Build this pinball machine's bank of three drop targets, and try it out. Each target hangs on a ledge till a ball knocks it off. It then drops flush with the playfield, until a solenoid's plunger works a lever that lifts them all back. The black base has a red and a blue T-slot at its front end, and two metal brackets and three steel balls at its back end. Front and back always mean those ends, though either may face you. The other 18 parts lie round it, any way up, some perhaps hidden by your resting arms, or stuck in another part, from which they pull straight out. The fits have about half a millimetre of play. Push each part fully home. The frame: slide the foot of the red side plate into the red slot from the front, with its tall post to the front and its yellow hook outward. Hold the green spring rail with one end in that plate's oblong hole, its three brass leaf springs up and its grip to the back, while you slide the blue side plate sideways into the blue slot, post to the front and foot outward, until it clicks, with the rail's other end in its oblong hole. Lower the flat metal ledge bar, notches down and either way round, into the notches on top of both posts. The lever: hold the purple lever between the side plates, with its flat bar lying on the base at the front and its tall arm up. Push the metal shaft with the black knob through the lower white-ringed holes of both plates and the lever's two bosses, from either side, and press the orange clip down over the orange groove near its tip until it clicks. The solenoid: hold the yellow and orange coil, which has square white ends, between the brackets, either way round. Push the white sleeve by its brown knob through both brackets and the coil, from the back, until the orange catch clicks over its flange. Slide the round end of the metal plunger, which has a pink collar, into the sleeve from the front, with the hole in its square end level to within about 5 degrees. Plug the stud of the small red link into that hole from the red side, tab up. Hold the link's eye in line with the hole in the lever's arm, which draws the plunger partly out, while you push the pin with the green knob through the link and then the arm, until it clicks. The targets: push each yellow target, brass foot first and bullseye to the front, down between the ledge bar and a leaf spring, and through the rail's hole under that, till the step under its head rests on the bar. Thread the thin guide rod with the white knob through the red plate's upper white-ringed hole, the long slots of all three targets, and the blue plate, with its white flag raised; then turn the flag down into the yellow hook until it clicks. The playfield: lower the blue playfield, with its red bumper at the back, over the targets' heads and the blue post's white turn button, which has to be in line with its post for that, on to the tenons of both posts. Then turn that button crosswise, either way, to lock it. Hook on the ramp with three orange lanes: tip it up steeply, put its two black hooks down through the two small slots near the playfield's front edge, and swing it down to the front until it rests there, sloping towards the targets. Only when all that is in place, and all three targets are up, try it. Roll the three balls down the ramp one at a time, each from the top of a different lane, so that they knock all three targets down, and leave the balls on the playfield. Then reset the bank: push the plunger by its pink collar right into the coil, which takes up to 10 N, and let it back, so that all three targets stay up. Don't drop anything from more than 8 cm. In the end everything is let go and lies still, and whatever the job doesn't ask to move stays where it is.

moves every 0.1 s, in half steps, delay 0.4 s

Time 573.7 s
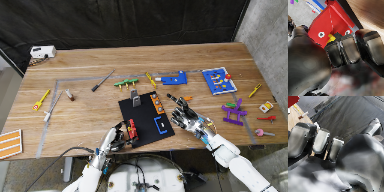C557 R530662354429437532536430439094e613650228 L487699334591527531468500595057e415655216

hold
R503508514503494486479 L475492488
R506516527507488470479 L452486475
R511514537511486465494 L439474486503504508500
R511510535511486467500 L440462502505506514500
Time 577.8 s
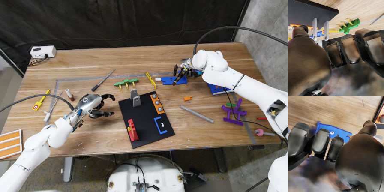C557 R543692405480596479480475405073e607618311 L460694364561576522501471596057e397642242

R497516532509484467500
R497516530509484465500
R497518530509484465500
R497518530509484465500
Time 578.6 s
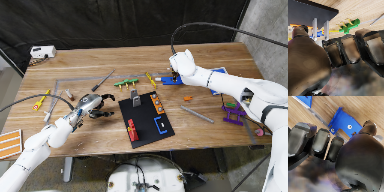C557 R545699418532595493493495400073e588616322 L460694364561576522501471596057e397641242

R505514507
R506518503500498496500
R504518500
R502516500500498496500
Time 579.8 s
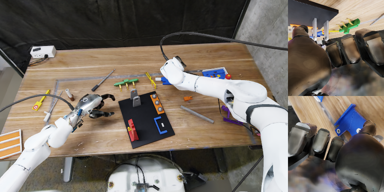C557 R548706423550587501500500400073e579619323 L460694364561576522501471596057e397641242

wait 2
R508516499
R516528497
R521530494
R518526496
R518522500
R514520499
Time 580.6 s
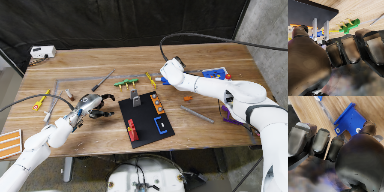C557 R549709423550587502502501400073e579619323 L460694364561576522501471596057e397641242

R508512499
R504510498
R504510498
R506512499
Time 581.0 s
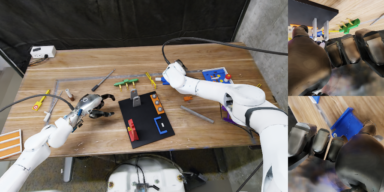C557 R552713423550586501501501400073e579622322 L460694364561576522501471596057e397641242

R502510500500500500488
R500506502500500500488
R494504501500500500486
R494502501500500500491
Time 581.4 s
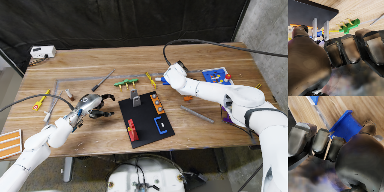C557 R553715423550586501501501400073e579623321 L460694364561576522501471596057e397641242

R496502500500500500460
R498500500500500502460
R498500500500500502460
R500502500500502500460
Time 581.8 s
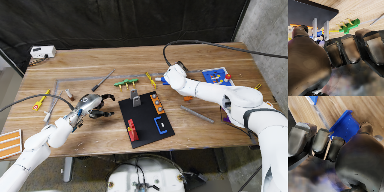C557 R553715423551586502501501400054e578623321 L460694364561576522501471596057e397641242

hold
hold
hold
hold
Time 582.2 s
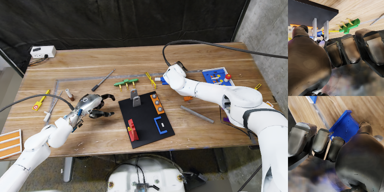C557 R552715423550586502501501400053e578623321 L460694364561576522501471596057e397641242

hold
R498474496
R498448496
R493424485501496514490
R493414469499494528490
R496418453497496534490
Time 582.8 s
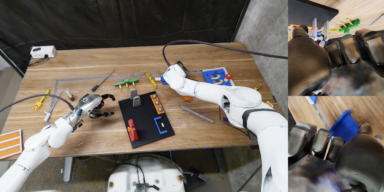C557 R552714421550586500501500400053e582621321 L460694364561576522501471596058e397641242

R497420449497496536490
R493426445497494538490
R493432443497496536490
R493440441495496536490
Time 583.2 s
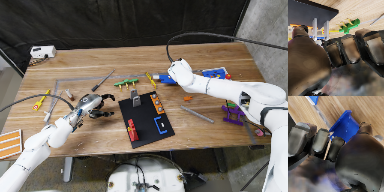C557 R549702414536593499504497400053e595616318 L460694364561576522501471596058e397641242

R491446441495494536490
R495454443497496536490
R495460441497496536490
R496472439495496536490
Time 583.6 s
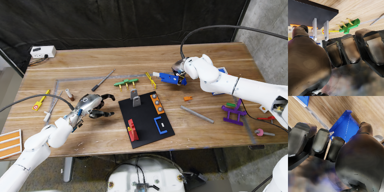C557 R544688400506600495511494401053e615610306 L460694364561576522501471596058e397641242

R495478441495496534490
R498488440495496534490
R496496439495494534490
R496508437493494533490
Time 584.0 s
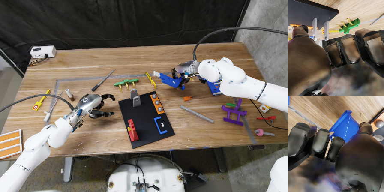C557 R541681387479597490516494401053e626607294 L460694364561576522501471596058e397641242

R496514437493496533490
R498524438493496533490
R496534433491496533490
R494542433491496533490
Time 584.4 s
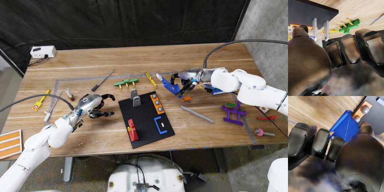C557 R537680376458590486522495403053e632605285 L460694364561576522501471596058e397641242

R492546433491494535490
R498534458492496519490
R494536459492498519490
R486528457495496528490
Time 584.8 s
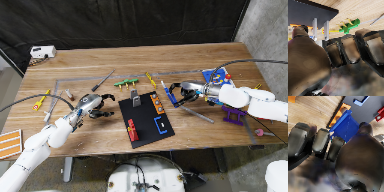C557 R534684362435573480527498404053e634606279 L460694364561576522501471596058e397641242

R490536455494496522490
R493538467495496516490
R492532477497498514490
R494532477497498512490
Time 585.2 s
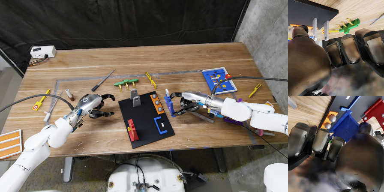C557 R533690354424560475530499405053e632613278 L460694364561576522501471596058e397641242

R494526479497498510490
R495516489
R497514494
R498512498e494518495
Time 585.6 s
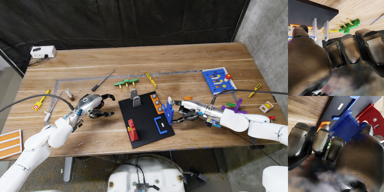C557 R532695349420553473532499405053e630619279 L460694364561576522501471596058e397641242

R498514498e492520495
R498512500
R498514500
R498512502
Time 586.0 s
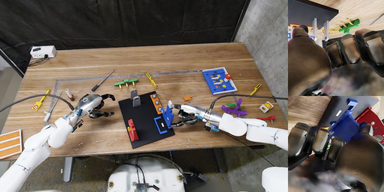C557 R532699348419551472532499405053e629623279 L460694364561576522501471596058e397641242

R496504502
hold
hold
hold
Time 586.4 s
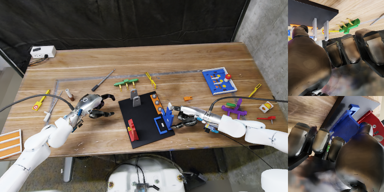C557 R532702348419551472532499405053e628625279 L460694364561576522501471596058e397641242

hold
R498504502
R498510504502500502490
R498510502
R498506500
hold
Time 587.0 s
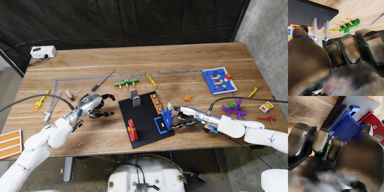C557 R531702348419551472532499405053e627626279 L460694364561576522501471596058e397641242

hold
hold
R500506498
R498510498
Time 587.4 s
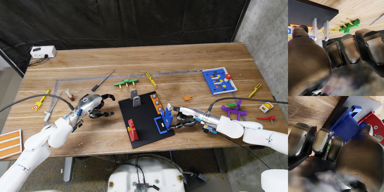C557 R531704348418551473532500405053e626628279 L460694364561576522501471596058e397641242

R496512496
R494510495
R494506495
R492504497
R494502497
R492502495
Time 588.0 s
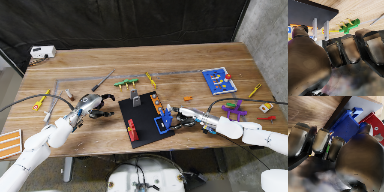C557 R530705348418551473532500405053e626628280 L460694364561576522501471596058e397641242

R496502498
hold
hold
hold
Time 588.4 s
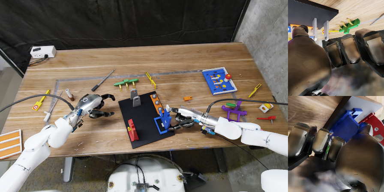C557 R529705348418550473532500405053e625629280 L460694364561576522501471596058e397641242

hold
R498502498500500500514
R496504498500500500507
R498504498500500500516
R500502498500500500512
R502502498500500500505
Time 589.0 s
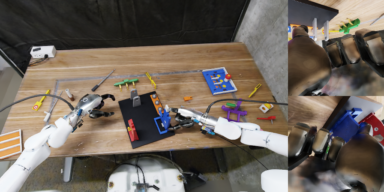C557 R529705348418550473532500405055e625629280 L460694364561576522501471596058e397641242

hold
hold
hold
R504502500500500500511
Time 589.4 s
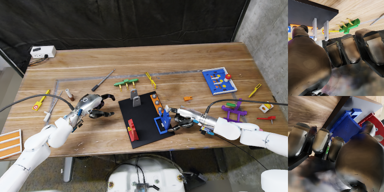C557 R528706347418550473532500405066e625629280 L460694364561576522501471596058e397641242

R508504499500500500511
R506504499500500500506
hold
hold
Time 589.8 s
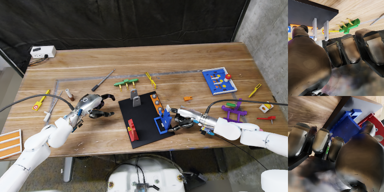C557 R529706347418550473532501405071e625629280 L460694364561576522501471596058e397641242

hold
R518488506 L504500526500494502474
R537478513 L507502553502488504474
R544480522503502494460 L516496568504486504492
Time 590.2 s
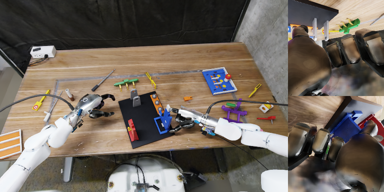C557 R530706347418550473532500405076e625629280 L460694364561576522501471596058e397642243

R536488523505502490460 L520496570504486504500
R528488521505500490472 L519494572504486504500
R514502519505500484487 L517494572502486504500
R502512518508500479500 L515496572502486504500
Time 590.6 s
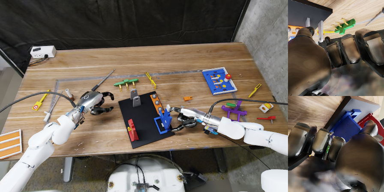C557 R535704348419552473532500405044e627627279 L461695374556578528494470595032e400645246

R493514513508500479500 L517496574504486504500
R495504512507500489500 L514496547502490502500
R495506510507500489500 L516498548502490502500
R497514512505500484500 L513502555502488504500
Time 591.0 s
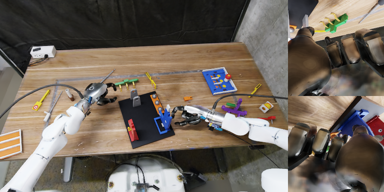C557 R537706351425561474532500405023e628623279 L463695387550580534486468594032e406649252

R495510512505500486500 L517498556502490504500
R497506512505500488500 L514498545502492502500
R499502508505500492500 L510498527
R499496506 L510506519500496500500
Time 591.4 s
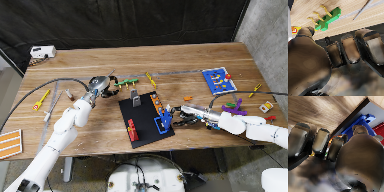C557 R536709352432569476533500405023e629622279 L465695398544581539479467592032e411652259

R501496506 L508512519
R503496506e501506492 L512512517
R503496506e501506490 L511510513
R502498504 L509508511502498502500
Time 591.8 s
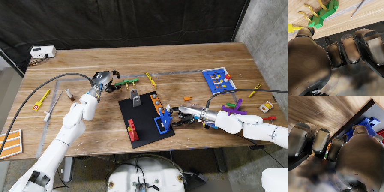C557 R535711353436573478533500406023e629621279 L466696405541581542475466591032e416653265

L509510511
L511510511
L509508511
L507504507
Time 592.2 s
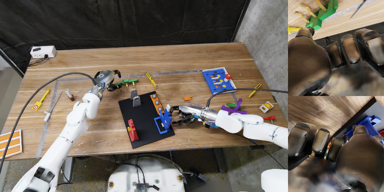C557 R535710354436573479532501405023e629622278 L467698408540581542475465590032e419653267

L506502503
hold
hold
hold
